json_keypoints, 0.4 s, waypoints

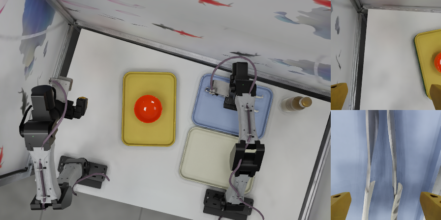R 438 -227 46, 0 -2 -100, 100 -1 0, 78. L 275 355 321, 49 0 -87, 0 -100 0, 94. Camera 255 1 1543, 4 2 -100, 22 -98 -1
{"right": {"points": [438.1, -225.4, 165.9, 389.5, -226.6, 45.7, 487.3, -228.0, 46.0]}, "left": {"points": [215.7, 355.9, 425.6, 274.5, 298.3, 321.4, 274.8, 412.3, 320.9]}}

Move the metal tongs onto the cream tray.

{"right": {"points": [436.7, -225.7, 143.2, 386.2, -226.6, 23.8, 484.6, -227.2, 22.7]}, "left": {"points": [215.7, 355.9, 425.8, 274.6, 298.3, 321.5, 274.9, 412.3, 321.1]}}
